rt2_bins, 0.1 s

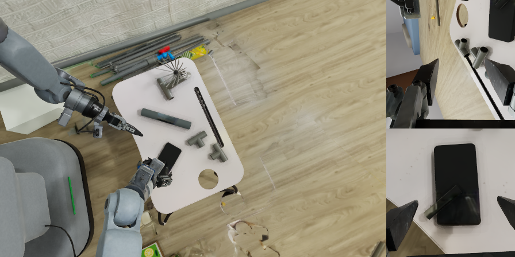R 448 25 71, 29 30 -91, 73 -69 0, 92. L 414 150 183, 67 -59 -45, -27 36 -89, 52. Camera 568 -12 1019, 4 16 -99, 97 -24 0

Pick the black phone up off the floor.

0 129 130 124 128 128 128 23 128 128 128 128 128 128 125
